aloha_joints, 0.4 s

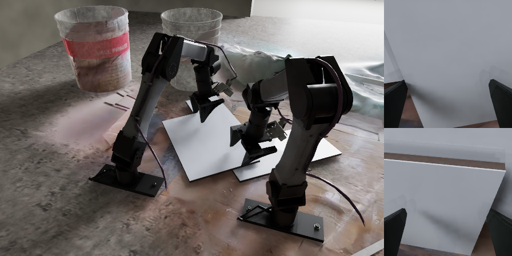R joints 28 83 45 -42 -2 81, 205 -76 35, 13 11 -99, -79 -59 -17, 87. L joints -14 130 107 -68 12 39, 393 120 34, -6 -19 -98, -80 -58 17, 87. Camera -530 -154 644, 78 26 -57, 32 -95 0
[-0.247, 2.271, 1.870, -1.185, 0.204, 0.686, 1.00, 0.488, 1.447, 0.782, -0.736, -0.034, 1.416, 1.00]

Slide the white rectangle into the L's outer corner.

[-0.307, 2.301, 1.897, -1.180, 0.318, 0.638, 1.00, 0.393, 1.390, 0.741, -0.706, -0.068, 1.304, 1.00]
